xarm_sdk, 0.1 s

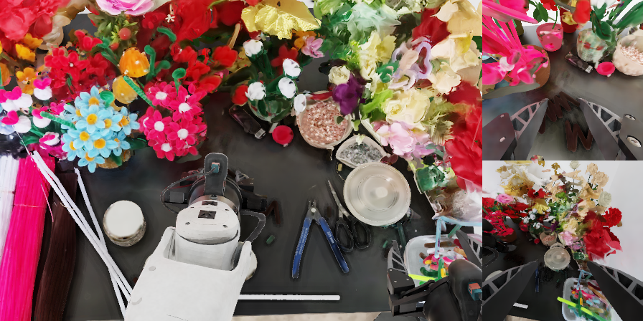R 265 -209 185, 83 9 -55, 13 -99 3, 82. L 416 59 25, 63 -8 -77, -12 -99 0, 52. Camera 100 34 1057, 31 -1 -95, -3 -100 0
right.set_servo_cartesian([265.4, -209.5, 185.3, 177.3, -56.7, 9.7])
right.set_gripper_position(850)
left.set_servo_cartesian([416.1, 58.7, 25.1, 179.9, -39.6, -6.9])
left.set_gripper_position(532)

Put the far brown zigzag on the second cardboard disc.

left.set_servo_cartesian([377.1, 49.3, 38.1, 180.0, -40.0, -12.5])
left.set_gripper_position(428)
